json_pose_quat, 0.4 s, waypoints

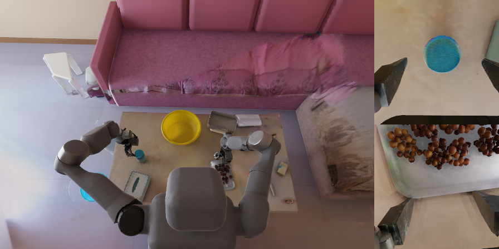R 477 -233 9, 0 0 -100, -12 99 0, 73. L 466 358 172, -1 -32 -95, -100 3 0, 87. Camera -83 28 1523, 49 0 -87, 2 -100 1
{"right": {"position": [0.477, -0.233, 0.009], "rotation": [0.000, -0.059, 0.998, -0.002], "gripper": 0.073}, "left": {"position": [0.466, 0.358, 0.172], "rotation": [0.113, 0.689, -0.707, 0.113], "gripper": 0.087}}

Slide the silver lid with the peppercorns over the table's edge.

{"right": {"position": [0.473, -0.235, 0.009], "rotation": [0.000, -0.056, 0.998, -0.002], "gripper": 0.072}, "left": {"position": [0.456, 0.355, 0.173], "rotation": [0.101, 0.668, -0.726, 0.125], "gripper": 0.088}}
